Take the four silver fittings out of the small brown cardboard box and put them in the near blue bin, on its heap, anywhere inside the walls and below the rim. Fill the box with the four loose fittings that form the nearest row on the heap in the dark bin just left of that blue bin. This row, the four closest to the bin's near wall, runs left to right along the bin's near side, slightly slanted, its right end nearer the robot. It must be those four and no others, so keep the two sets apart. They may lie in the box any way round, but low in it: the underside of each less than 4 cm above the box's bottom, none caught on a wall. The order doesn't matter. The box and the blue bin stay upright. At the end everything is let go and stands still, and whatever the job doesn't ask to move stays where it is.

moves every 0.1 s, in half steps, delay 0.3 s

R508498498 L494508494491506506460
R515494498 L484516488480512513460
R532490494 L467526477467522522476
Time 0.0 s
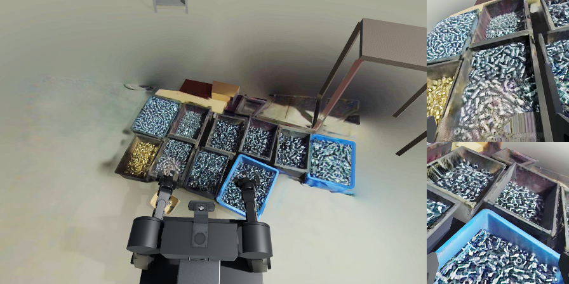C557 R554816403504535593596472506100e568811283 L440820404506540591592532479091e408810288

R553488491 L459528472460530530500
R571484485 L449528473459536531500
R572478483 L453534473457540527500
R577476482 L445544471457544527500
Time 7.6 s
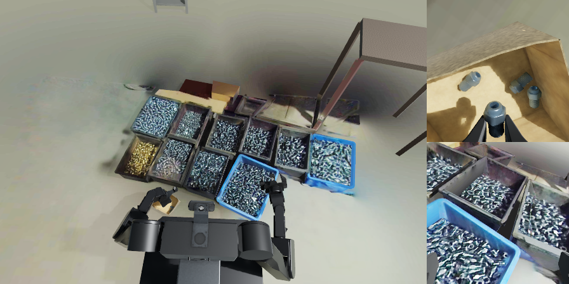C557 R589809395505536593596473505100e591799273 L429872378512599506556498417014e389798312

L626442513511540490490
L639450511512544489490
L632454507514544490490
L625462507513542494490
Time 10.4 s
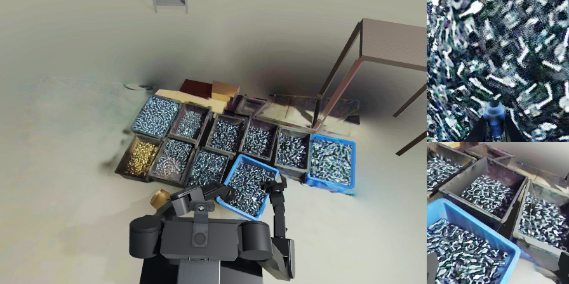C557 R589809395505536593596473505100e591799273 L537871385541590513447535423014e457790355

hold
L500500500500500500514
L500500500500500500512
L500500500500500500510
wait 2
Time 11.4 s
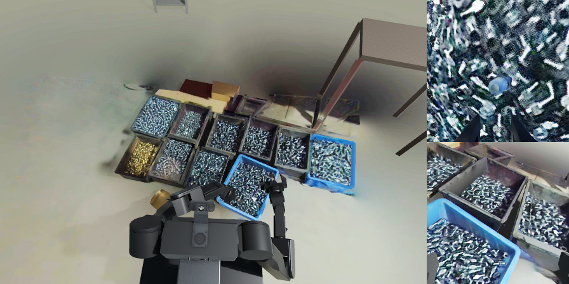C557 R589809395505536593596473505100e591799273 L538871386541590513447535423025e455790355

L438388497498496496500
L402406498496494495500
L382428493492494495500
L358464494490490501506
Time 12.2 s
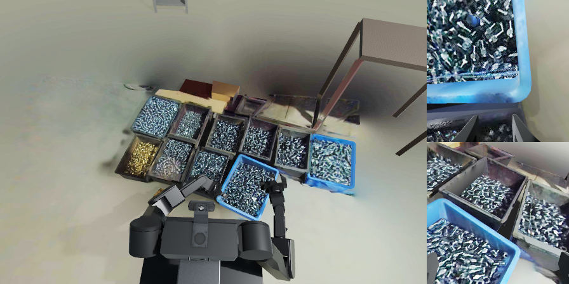C557 R589809395505536593596473505100e591799273 L502848381536593504449523417030e419792349

L347516492489492507500
L346524489488490509500
L343530492489488510500
L340530492489488510500
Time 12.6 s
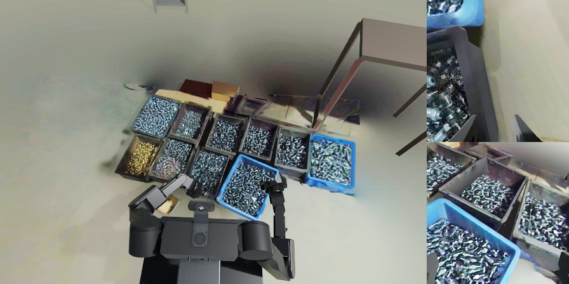C557 R589809395505536593596473505100e591799273 L476850380532595499452515414030e401788344

L340528492488490511500e421438484
L353530494490490513500e435440490
L366530492492492514500
L417540486495494508500
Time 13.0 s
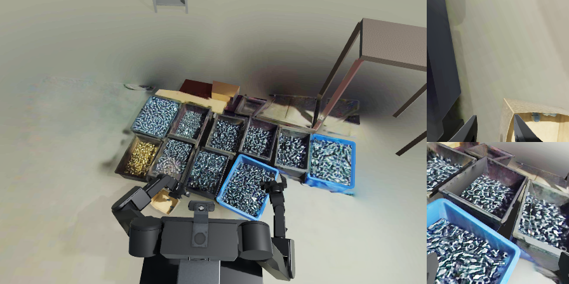C557 R589809395505536593596473505100e591799273 L448855378530595492457506410030e385780340

L454558476496496507500
L485554472494498501500
L497548470494498501500
L505528480
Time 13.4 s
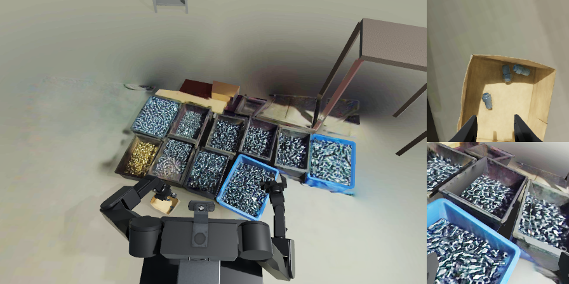C557 R589809395505536593596473505100e591799273 L430864377524597491460501408030e379774338

L503512488
L497504493
L495504492
L497504493
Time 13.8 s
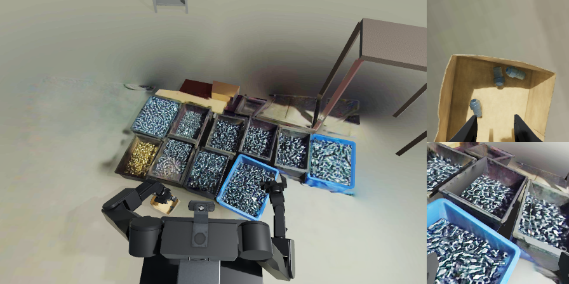C557 R589809395505536593596473505100e591799273 L430868375524597490460500408030e380776338

L497504493
L497504493
L497502493
L497500498
L498500499
hold
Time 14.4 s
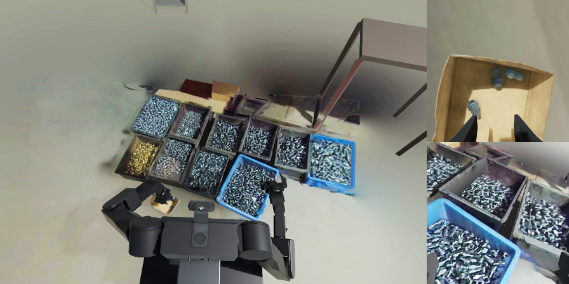C557 R589809395505536593596473505100e591799273 L430869374523597490461500408030e380776338

hold
L502524497
L506548494
L508576486
L517588484
L513576487
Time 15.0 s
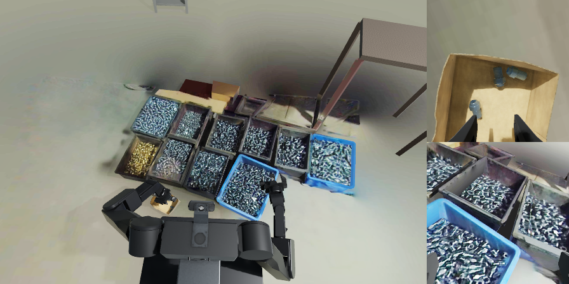C557 R589809395505536593596473505100e591799273 L430874375524597491461501408030e383779339

L505562489
L499544494
L500534496
L502520497
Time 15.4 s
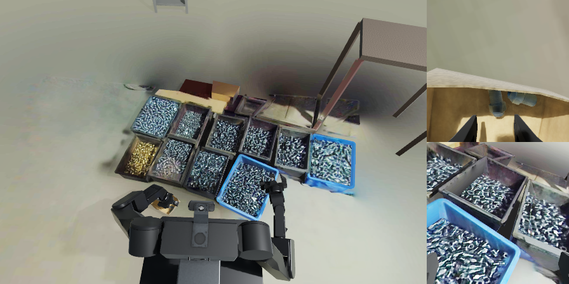C557 R589809395505536593596473505100e591799273 L432888373524597490461501408030e390783341

L502508497
L504502498
L506502499
L506502499
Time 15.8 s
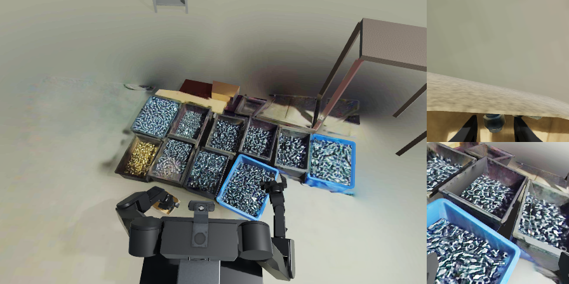C557 R589809395505536593596473505100e591799273 L432891373523597490461500408030e393785342

L506502499
L506500499
L506500499
L506500499
L506500499
L506500499
L506500499
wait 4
L500500500500500500469
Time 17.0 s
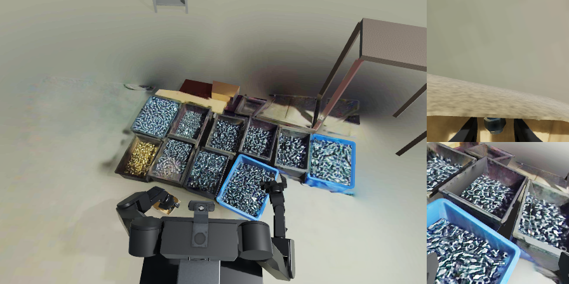C557 R589809395505536593596473505100e591799273 L433891373523597490461500408030e393785342

L498500499500500500469
L497500501500500500484
L494500501500500500484
L495498504500500500484
L493482507
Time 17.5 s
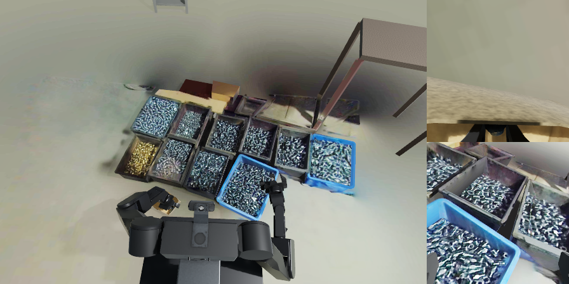C557 R589809395505536593596473505100e591799273 L433891372523597490461500408016e393786342

L490464513
L488434519
L474410526
L480394537508498498490
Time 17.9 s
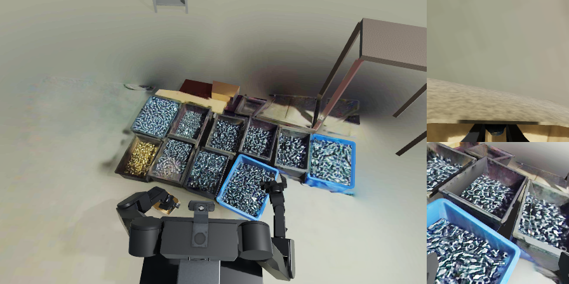C557 R589809395505536593596473505100e591799273 L434890371523596487459498409016e391784341

L493390534509498496490
L547404522513504494490
L584416520515506495490
L622426517517508492490
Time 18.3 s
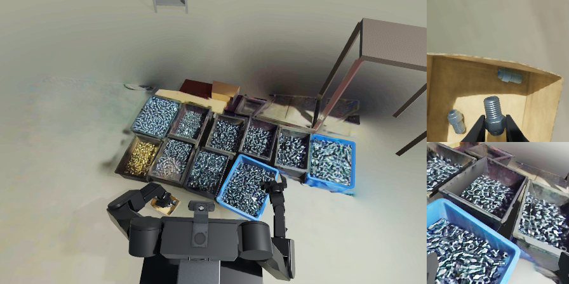C557 R589809395505536593596473505100e591799273 L430873372522597487460496408016e384779339

L645438513520510491490
L656444510518510490490
L650448513518508490490
L645456517520508491490
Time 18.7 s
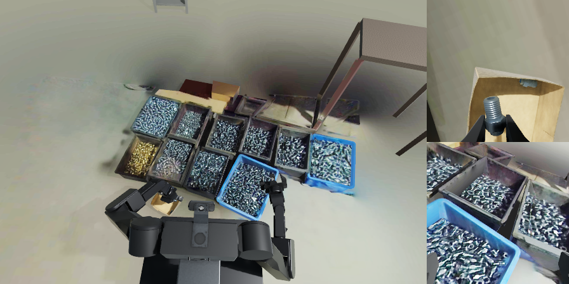C557 R589809395505536593596473505100e591799273 L451859376520598498456507411016e388783339

L644464514519508493490
L645476513518508494490
L644484514517508496490
L641492512516508501490
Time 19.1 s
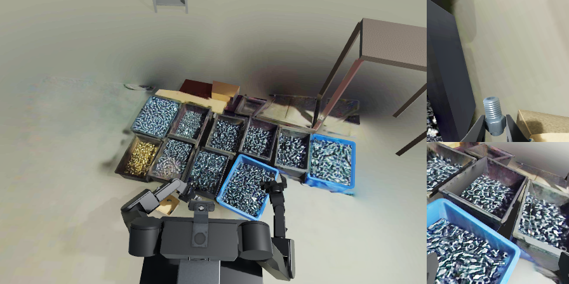C557 R589809395505536593596473505100e591799273 L476853378522597509452519414016e402791342

L638494517518508502490
L635506518516508501490
L635518518514508500490
L604548522508504503490
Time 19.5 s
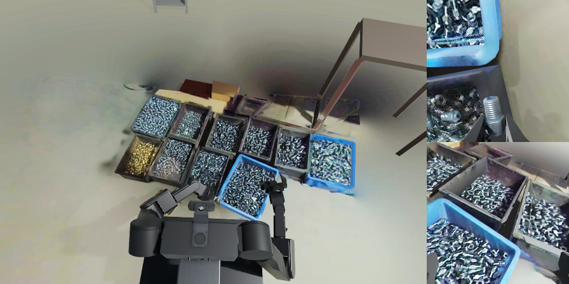C557 R589809395505536593596473505100e591799273 L506850380525595520447530421016e424796347

L576574529504502505490
L531590533502498508490
L503590533499498509490
L490566527499498509490
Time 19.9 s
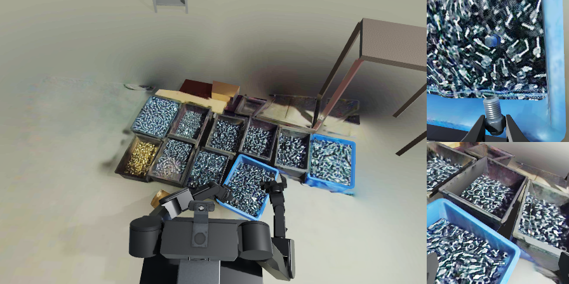C557 R589809395505536593596473505100e591799273 L532859384529592527445539426016e447794352

L490542524502496508490
L497516520
L499504509
L498496511
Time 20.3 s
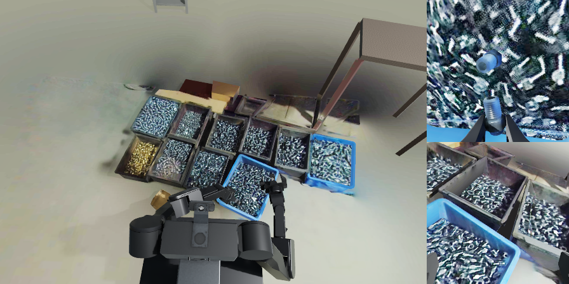C557 R589809395505536593596473505100e591799273 L533871387526593527444537426016e455791353

L498496511
L498496511
L498496511
L499496509
L500498504
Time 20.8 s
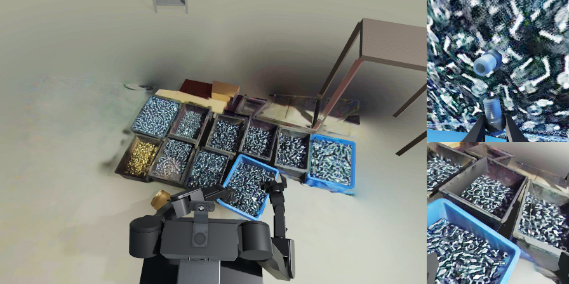C557 R589809395505536593596473505100e591799273 L533872387525593527444537426016e457791353

hold
hold
hold
L500500500500500500514
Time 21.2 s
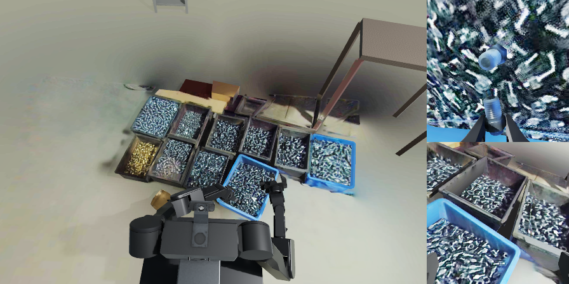C557 R589809395505536593596473505100e591799273 L532871388525593528444537426017e457791354

L500500500500500500512
L500500500500500500510
hold
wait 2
L495476492
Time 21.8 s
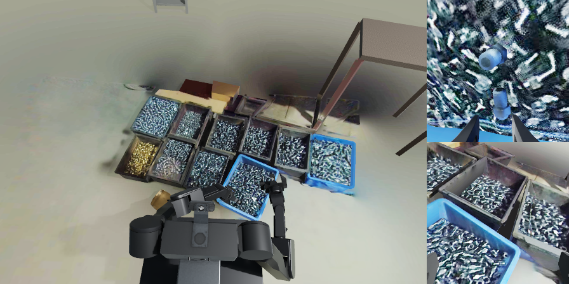C557 R589809395505536593596473505100e591799273 L532871388525593528444537426026e457791354

L491452488497500501500
L484410481494500491500
L453390485495498492500
L414406487490500489500
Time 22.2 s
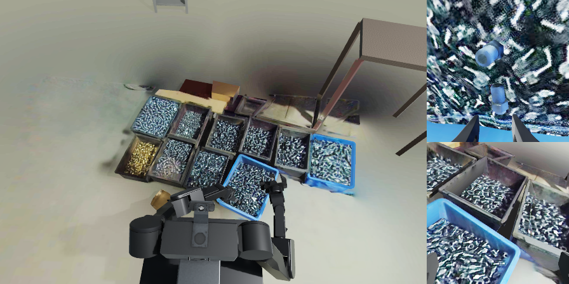C557 R589809395505536593596473505100e591799273 L533867386523593527442536427026e453791354

L395432479484504488500
L369462484482502491517
L359480485482500491517
L353496482481500493508
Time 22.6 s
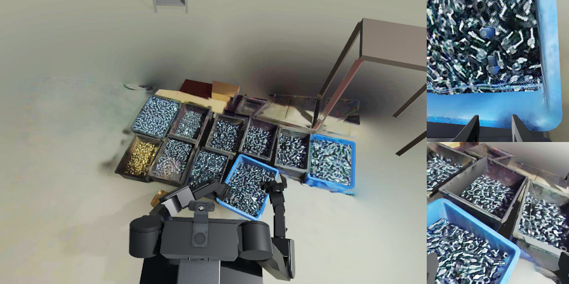C557 R589809395505536593596473505100e591799273 L519849382527595517442530424026e435793353

L354504477478500493500
L353510482479500496500
L354514485480502497500e384440489
L351522485482502498500e392430492
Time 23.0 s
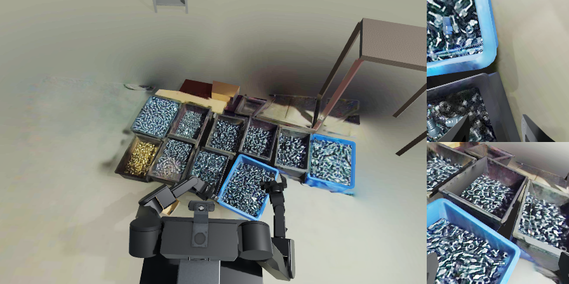C557 R589809395505536593596473505100e591799273 L488848377533594499442519421043e408788349

L344528485483504501500
L350528480479502499500
L350530475477500500500
L359532481479500503500
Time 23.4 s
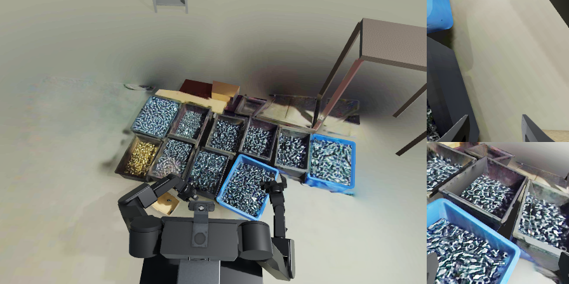C557 R589809395505536593596473505100e591799273 L465852374539591486441512420043e391779347

L367534483482500506500
L416546480489498503500
L447562476492496505500
L474556477495498504500
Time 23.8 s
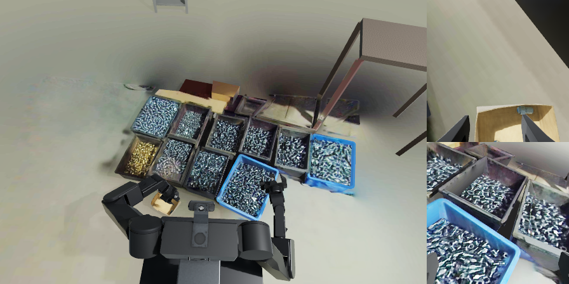C557 R589809395505536593596473505100e591799273 L441857370541586471439503421043e381769346

L487550471495500504500
L504526479
L501510487
L496504491
